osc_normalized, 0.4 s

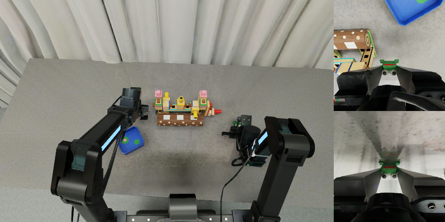R 401 -297 19, 76 -10 -64, 13 99 0, 28. L 431 163 155, 49 -6 -87, 10 100 -2, 28. Camera 55 30 936, 43 1 -90, -1 -100 -2

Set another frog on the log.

[0.001, 0.005, 0.000, 0.009, -0.001, 0.000, 1.00, -0.165, -0.267, 0.092, 0.050, -0.005, -0.007, 1.00]
